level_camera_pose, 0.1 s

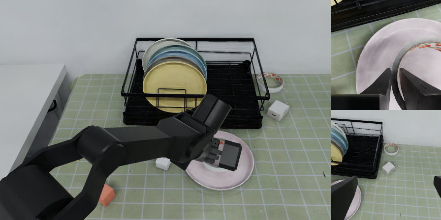R 319 279 369, -2 62 79, 100 -1 4, 86. L 68 574 423, 21 80 56, 93 1 -36, 8. Camera 630, -3 71 70, 100 4 0
R580570342498562579600499504086 L517643356521580556593501464008

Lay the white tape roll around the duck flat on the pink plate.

L517643356521580556593501464000
